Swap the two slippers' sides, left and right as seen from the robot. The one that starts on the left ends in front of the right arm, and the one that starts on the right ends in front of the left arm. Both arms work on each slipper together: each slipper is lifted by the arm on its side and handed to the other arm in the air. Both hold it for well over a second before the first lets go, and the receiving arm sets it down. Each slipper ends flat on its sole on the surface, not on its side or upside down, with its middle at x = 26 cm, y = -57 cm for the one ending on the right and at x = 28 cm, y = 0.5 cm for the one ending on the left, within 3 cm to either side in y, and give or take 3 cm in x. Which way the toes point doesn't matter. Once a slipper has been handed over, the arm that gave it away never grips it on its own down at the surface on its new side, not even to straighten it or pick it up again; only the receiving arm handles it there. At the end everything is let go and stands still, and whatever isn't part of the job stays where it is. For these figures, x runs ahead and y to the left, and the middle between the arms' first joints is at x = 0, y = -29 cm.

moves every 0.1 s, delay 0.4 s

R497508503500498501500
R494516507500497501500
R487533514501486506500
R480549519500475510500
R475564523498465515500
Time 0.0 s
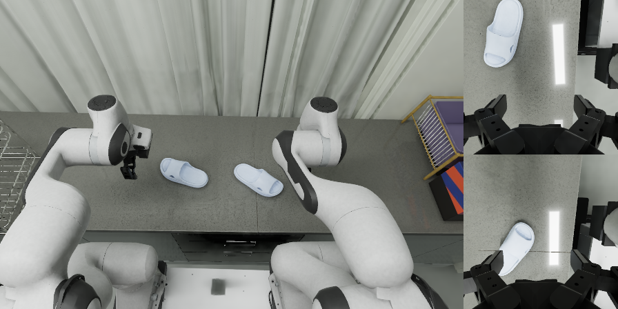C559 R561724369501600499505499400085e565638253 L420724368500600499499499400085e420638250

R472572525496460518500
R472575527493457519500
R473576529492456518500
R474575531490456516500
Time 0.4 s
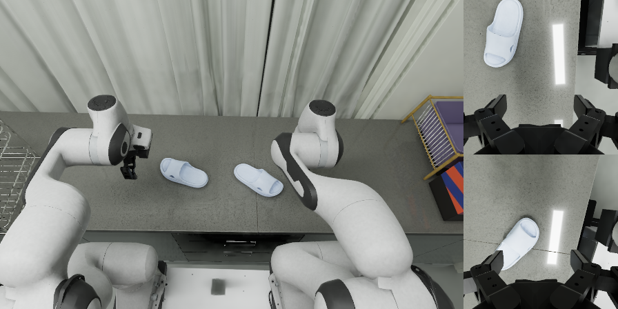C559 R558733374494600502525503403085e567636260 L420724368500600499499499400085e420638250

R474574533489456514500
R478569529490466510500
R480563523492476506500
R485549513494487503500
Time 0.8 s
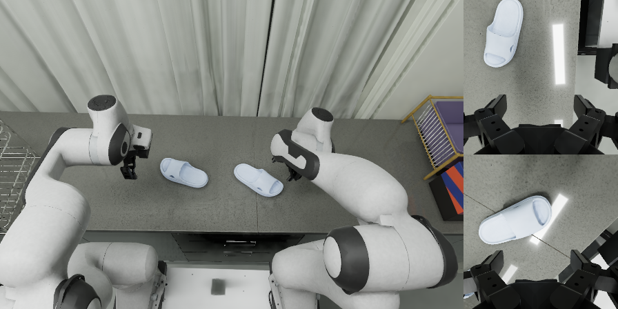C559 R550753380475596490565509424085e569632284 L420724368500600499499499400085e420638250

R489534505496493502500
R493517502499497501500
R495507502
R496501502
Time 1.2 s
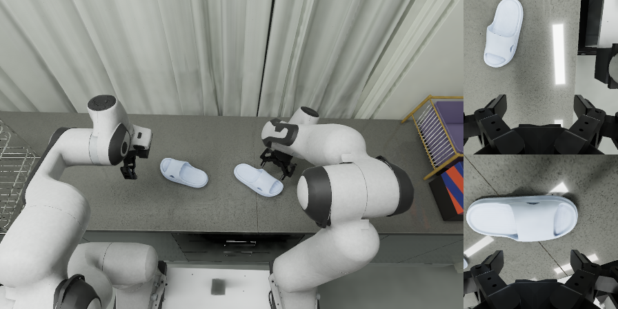C559 R544771386473593475583510446085e562633310 L420724368500600499499499400085e420638250

R496500501
R496501501
R496501501
R496501500
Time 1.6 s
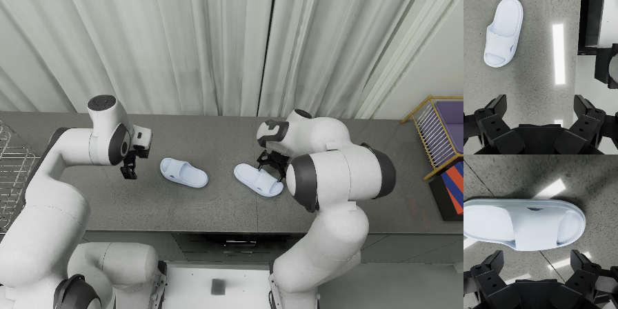C559 R543776386473592473585509448085e559636317 L420724368500600499499499400085e420638250

R497501500
hold
hold
hold
